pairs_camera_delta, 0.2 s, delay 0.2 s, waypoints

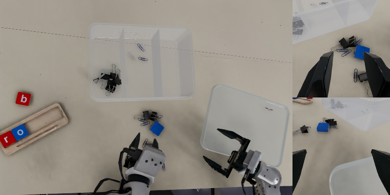R 185 129 703, -86 -51 4, 51 -83 22, 82. L 0 103 625, 16 -71 69, 91 38 18, 38. Camera 700, 25 -11 -96

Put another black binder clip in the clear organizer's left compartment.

R: position x=+0 y=+0 z=+0 | L: position x=+18 y=+43 z=+36 rotation rx=-5.9 ry=-3.4 rz=-4.2 grip=-1
